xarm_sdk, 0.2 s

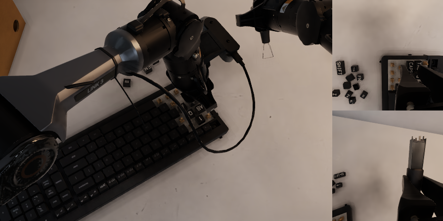R 528 -140 109, 68 20 -70, 28 -96 0, 24. L 380 -20 52, 12 -17 -98, -82 -57 -1, 26. Camera 21 -1 674, 45 4 -89, 6 -100 -2
right.set_servo_cartesian([527.9, -140.1, 109.3, -179.8, -45.2, 16.1])
right.set_gripper_position(201)
left.set_servo_cartesian([379.7, -19.5, 52.3, -179.7, -12.1, -55.6])
left.set_gripper_position(224)

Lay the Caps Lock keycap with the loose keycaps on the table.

right.set_servo_cartesian([528.1, -140.0, 109.3, -179.8, -45.3, 16.2])
right.set_gripper_position(0)
left.set_servo_cartesian([376.3, -21.9, 37.9, -180.6, -10.2, -55.5])
left.set_gripper_position(230)
